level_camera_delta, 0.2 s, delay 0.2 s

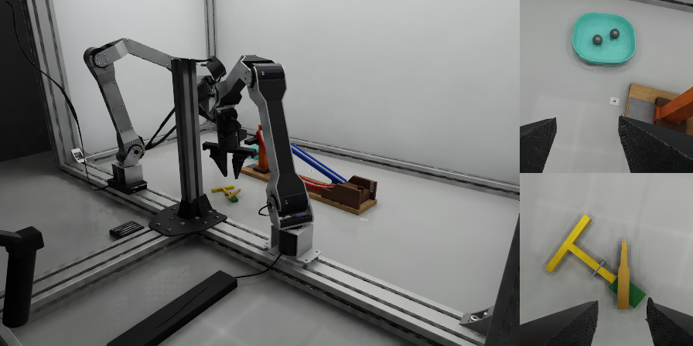R -86 419 1077, 4 99 9, 90 0 -43, 35. L -134 319 1320, 32 79 53, 87 -3 -49, 47. Camera 500, 0 36 93, 100 0 0

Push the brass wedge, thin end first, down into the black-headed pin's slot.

R509535512490502503499 L500500500500500500500
